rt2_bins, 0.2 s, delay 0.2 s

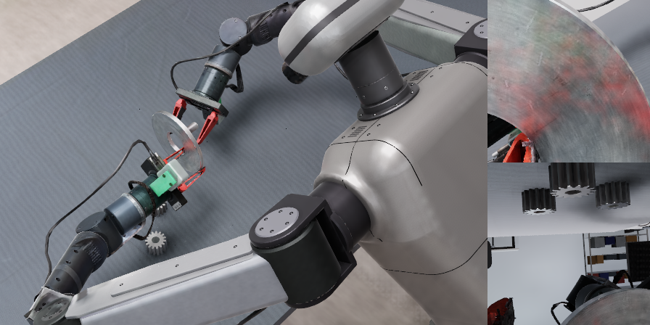R 474 8 116, -22 86 -46, -98 -21 7, 59. L 385 75 155, -1 -100 0, -86 1 -51, 44. Camera -291 652 1247, 43 -46 -78, -73 -68 0

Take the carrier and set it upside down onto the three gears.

0 128 128 126 125 126 131 97 128 128 128 128 128 128 255
